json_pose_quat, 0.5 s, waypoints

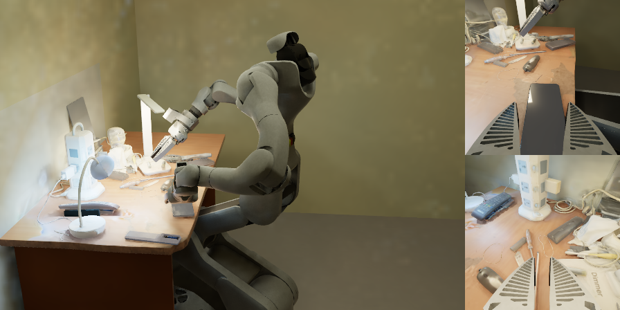R 315 -60 94, 44 57 -69, 79 -61 1, 27. L 58 139 35, 51 -64 -58, -79 -62 -1, 93. Base. Camera -890 1518 818, 44 -83 -34, -88 -47 0
{"right": {"position": [0.315, -0.060, 0.094], "rotation": [0.172, -0.824, -0.408, -0.354], "gripper": 0.027}, "left": {"position": [0.058, 0.139, 0.035], "rotation": [0.197, 0.797, -0.391, 0.416], "gripper": 0.093}, "base": [0.000, 0.000, 0.000]}

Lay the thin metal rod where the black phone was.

{"right": {"position": [0.274, -0.092, 0.063], "rotation": [0.182, -0.814, -0.385, -0.394], "gripper": 0.020}, "left": {"position": [0.028, 0.140, 0.076], "rotation": [0.199, 0.797, -0.390, 0.415], "gripper": 0.094}}
